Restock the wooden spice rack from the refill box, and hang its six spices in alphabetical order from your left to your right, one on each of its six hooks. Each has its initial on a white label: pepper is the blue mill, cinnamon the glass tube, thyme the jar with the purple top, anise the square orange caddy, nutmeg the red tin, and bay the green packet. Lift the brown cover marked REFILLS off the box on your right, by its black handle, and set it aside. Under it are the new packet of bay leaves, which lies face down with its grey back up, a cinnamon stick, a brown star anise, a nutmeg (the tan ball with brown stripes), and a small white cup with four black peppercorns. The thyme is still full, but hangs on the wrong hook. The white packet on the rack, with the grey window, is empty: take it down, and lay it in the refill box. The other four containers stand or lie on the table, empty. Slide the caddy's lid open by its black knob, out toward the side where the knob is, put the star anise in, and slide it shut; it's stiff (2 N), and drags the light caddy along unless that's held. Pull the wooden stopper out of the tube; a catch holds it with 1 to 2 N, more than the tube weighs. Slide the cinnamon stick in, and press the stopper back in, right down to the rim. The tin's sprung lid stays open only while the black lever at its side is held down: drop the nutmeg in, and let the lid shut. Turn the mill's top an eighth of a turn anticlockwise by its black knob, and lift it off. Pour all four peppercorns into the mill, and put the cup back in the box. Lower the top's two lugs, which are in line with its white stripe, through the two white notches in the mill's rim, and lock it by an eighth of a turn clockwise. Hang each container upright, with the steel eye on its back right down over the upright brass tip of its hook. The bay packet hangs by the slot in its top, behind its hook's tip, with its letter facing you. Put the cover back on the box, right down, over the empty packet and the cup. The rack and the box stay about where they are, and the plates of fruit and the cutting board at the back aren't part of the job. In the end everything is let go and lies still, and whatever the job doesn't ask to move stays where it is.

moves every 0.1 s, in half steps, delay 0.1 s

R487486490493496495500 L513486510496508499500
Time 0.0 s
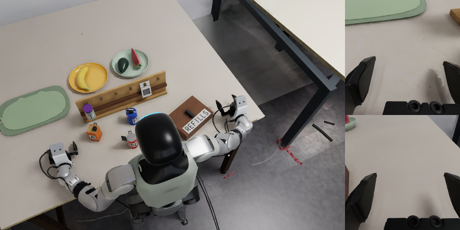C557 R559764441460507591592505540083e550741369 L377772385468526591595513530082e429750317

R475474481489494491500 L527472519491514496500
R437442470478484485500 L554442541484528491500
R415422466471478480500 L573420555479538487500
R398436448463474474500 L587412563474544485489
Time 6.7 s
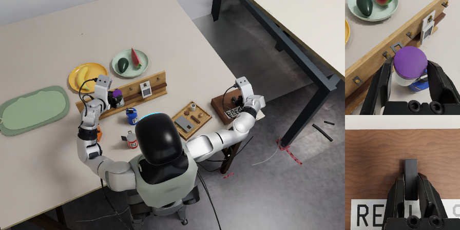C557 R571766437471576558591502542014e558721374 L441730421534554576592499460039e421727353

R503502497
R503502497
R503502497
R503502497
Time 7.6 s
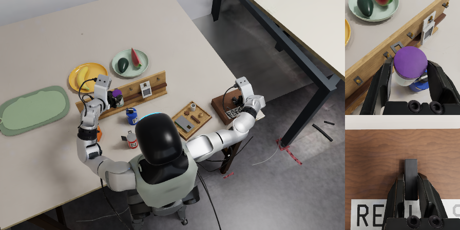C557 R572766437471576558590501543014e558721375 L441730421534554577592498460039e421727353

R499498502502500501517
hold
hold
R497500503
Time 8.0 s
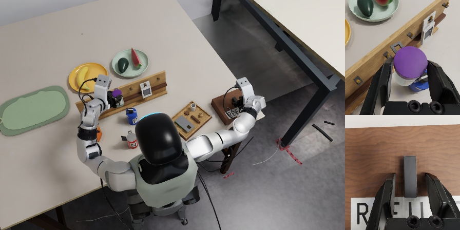C557 R572766436472577558591503541035e558721374 L441730421534554577592498460039e421727353

R497500503
R499484497
R503468493
R490440487503498503500
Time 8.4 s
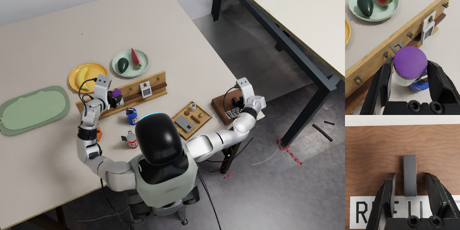C557 R573766435472577557591502542035e559720373 L441730421534554577592498460039e421727353

R477418488509496506500
R425428489514492512500
R378440498524488521500
R344446502531484525507
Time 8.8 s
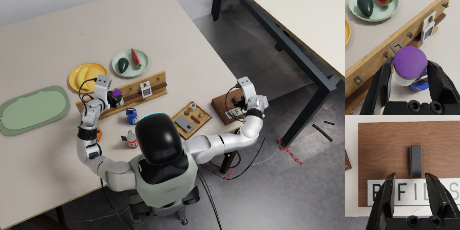C557 R569759429472577557591502542035e564715364 L441730421534554577592498460039e421727353

R341442505535484525507
R346448496532484522507
R352454488529484518500
R356462483527484518505
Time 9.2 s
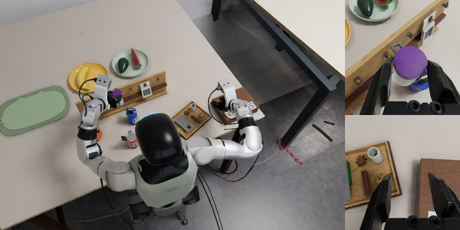C557 R546753429458564564586506550043e566719356 L441730421534554577592499460039e421727353

R357466481525484519500
R356472478523484518506
R357478475523484518500
R358480473523484518505
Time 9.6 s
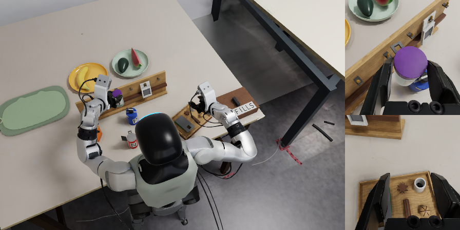C557 R517747426444546569580507560050e563729356 L441730421534554577592499460039e421727353

R358480473521486517500
R360482473521486517500
R360486472519486516500
R362486472522486515500
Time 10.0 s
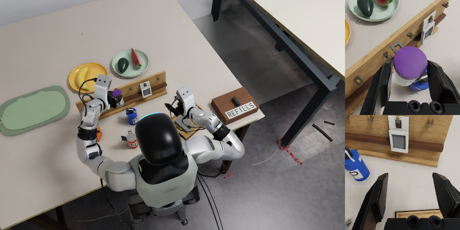C557 R495743422435531569574507567053e556738362 L441730421534554577592499460039e421727353

R360486472523484513500
R360486472523484513500
R362488474523486513500
R376488476521488513500
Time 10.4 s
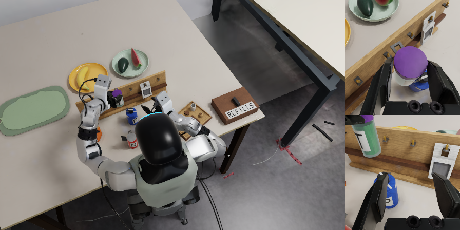C557 R466740418425513565566505575053e540748370 L441730421534554577592499460039e421727353

R389488477521488513500
R422490484514492508500
R451490489510494506500
R476490490507496505500
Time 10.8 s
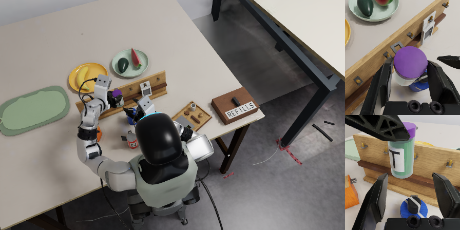C557 R450739415422503562562501578053e527751373 L441730421534554577592499460039e421727353

R486488492505498504500
R490486492
R491486494
R491486494
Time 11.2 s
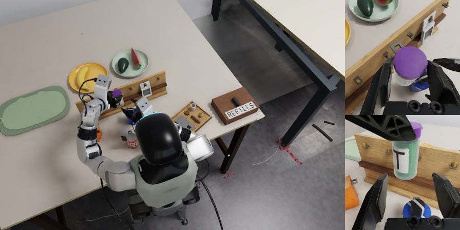C557 R448739415422503562562500578053e526751373 L441730421534554577592499460039e421727353

R492488493
R495492496
R497492497
R499494497
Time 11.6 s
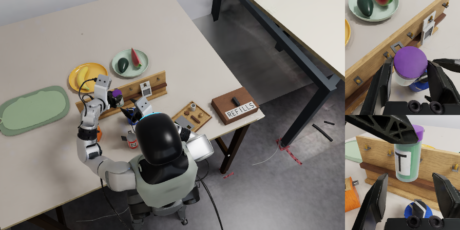C557 R448738415421501562562500579053e525751373 L441730421534554577592499460039e421727353

R499496497
hold
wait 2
R479500515503500503500
R458500530507502505500
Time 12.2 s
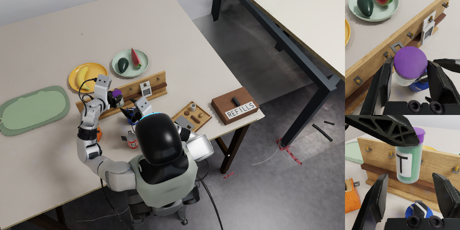C557 R447738414421501561561500579053e525751373 L441730421534554577592499460039e421727353

R454506540505502504500
R461512538
R479510526
R493508517
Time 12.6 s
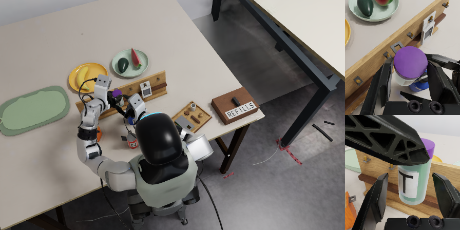C557 R439737420421496561561500579053e518749376 L441730421534554577592499460039e421727353

R503504508501502498460
R500500504500502500460
R501500503500502500461
R499500502500500500463
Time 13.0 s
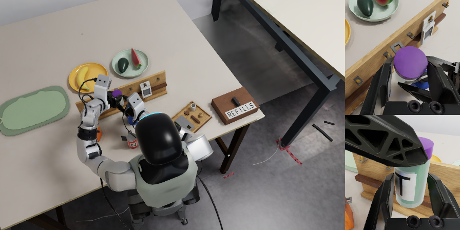C557 R439738421422496562562500578038e517749376 L441730421534554577592498460039e421727353

R499500502500500500463
R499500502500500500463
hold
hold
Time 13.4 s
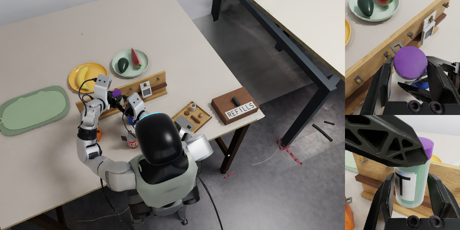C557 R439738421421496562562500579038e517749376 L441730421534554577592499460039e421727353

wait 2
L500500500500500500516
L500500500500500500516
L500500500498500499513
hold
L501504498
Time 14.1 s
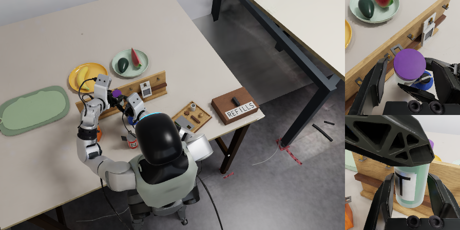C557 R439738421422497562562500579038e517749376 L441729421534554577592499460053e421726353

L501506498
L501504498
L494490483
L487480467
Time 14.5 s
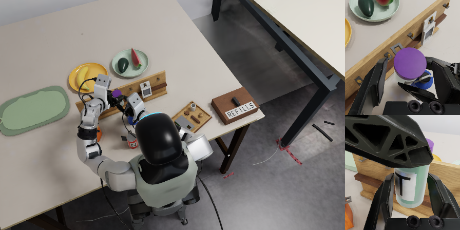C557 R439738421422497562562500578038e517749376 L441729421534555577592499461053e421726353

L482480439499502502500
L481488419497506503500
R519504507500498500490 L493524400492514503500
R538508513500496500490 L507552393490522504500
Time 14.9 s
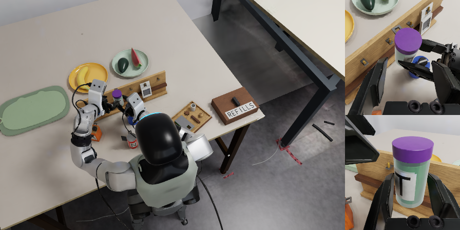C557 R439738421421497562562500579038e518749376 L437728410534557575591499459053e417726346

R573516527498492499490 L516570390489526506479
R599520538496488499490 L517562393493528508479e480502367
R618518545496486500490 L518558397494528509464e494490366
R619514546497486503490 L519554404497528507474
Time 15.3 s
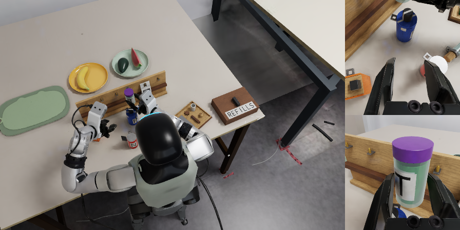C557 R450742426419499559559498581038e527749376 L437740392540565565586497449034e413729328

R622514549497486503490 L516532433502522505479
R629520554495488502490 L502516458505512509492
R624520557495490502490 L498502484506506507500
R618520556495492502490 L494502493
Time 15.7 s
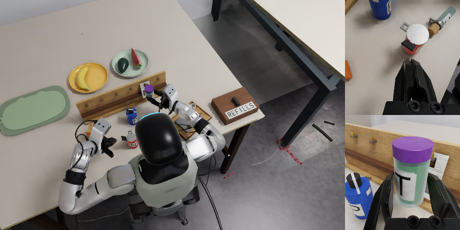C557 R473746434413500549549500587038e540744375 L441749377548567556578497438000e415728310

R574516556 L494500500
R536510555 L494502498
R513506538 L494504498
R513512520 L494504498
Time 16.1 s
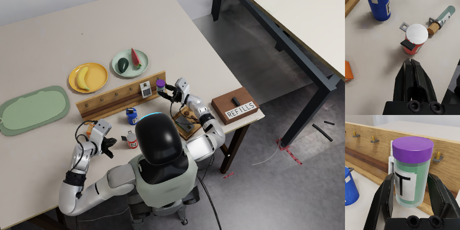C557 R483747442411499546546502589038e540742378 L441748377548567557577498437000e415728309

R514508508 L494504498
R509502506 L496502499
R509500506
R509500506
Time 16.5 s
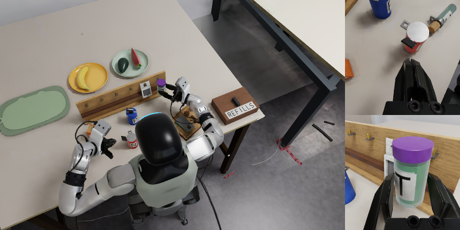C557 R484748444411500546546502589038e539741379 L441749376547568557578498437000e415728309

R509500506
R507500505
R506500502
hold
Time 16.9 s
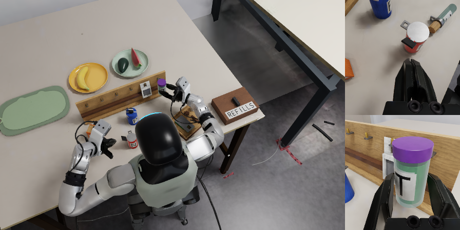C557 R484749444412500547547502588038e539741379 L440749376547568557578499437000e415728309

hold
hold
hold
R493502517501496498490
R489504532
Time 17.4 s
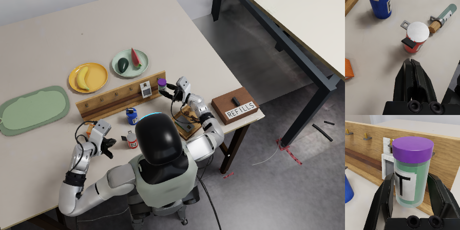C557 R485748444412500547547503588038e539741379 L440749376547568557578499437000e415728309

R491508527
R497518507
R497520497
R493522495
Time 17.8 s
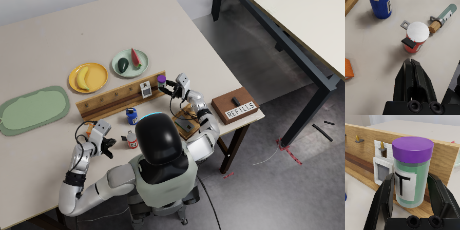C557 R484748449411500546546502589038e535739383 L440749376547568557578499437000e415728309

R493526495
R493524495
R493518497
R495516496
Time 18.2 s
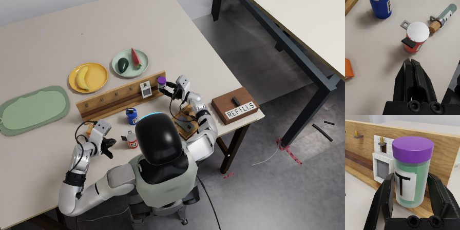C557 R484750449411498546546502589038e534740384 L440749376547568557578499437000e415728309

R495516496
R493516495
R493516495
R493516495
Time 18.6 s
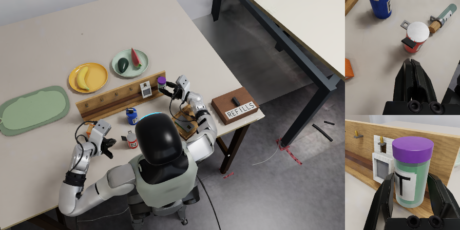C557 R484750449411498546546501589038e533740384 L440749376547568557578499437000e415728309

R495516496497496497490
R496514494
R498514495
hold
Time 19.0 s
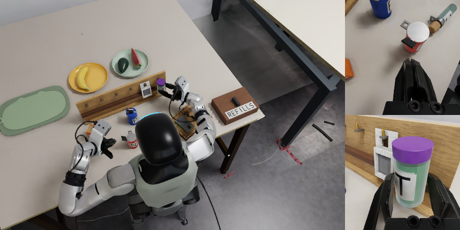C557 R483753448411501545545502589038e532740384 L440749376547568557578499437000e415728309

hold
hold
hold
hold
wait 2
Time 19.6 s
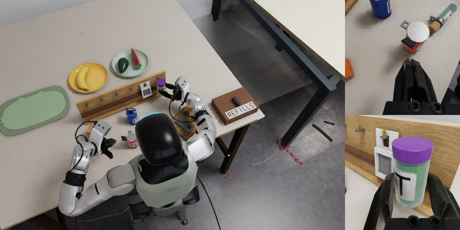C557 R483753448410500545545502590038e532740384 L440749376547568557578498437000e415728309

hold
R502498501500500500514
R502498501500500500513
R500498500500500500510
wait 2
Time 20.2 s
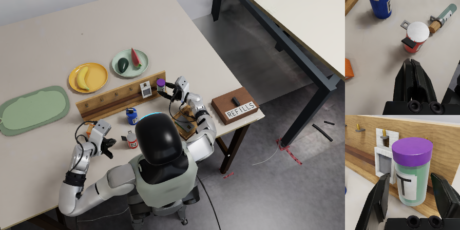C557 R483753448410500544544502590049e532740384 L440749376547568557578498437000e415728309

hold
R516498493
R532498485
R554498474500496494500
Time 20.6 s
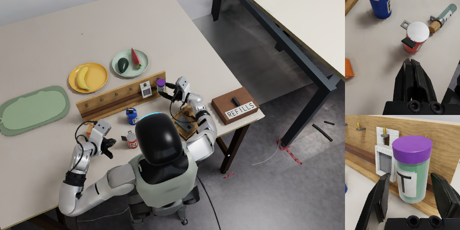C557 R485753447410501544545502590049e534740383 L440749376547568557578498437000e415728309

R563496467502490486500
R561502466503482471500
R553506470503476460500
R549514475502472451500
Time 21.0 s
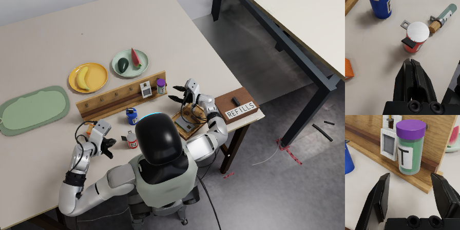C557 R497754442409512539538496592049e543738380 L440749376547568557578498437000e415728309

R549522475500468446500
R551526475499470444500
R557530476498472441500
R558530474498470441500
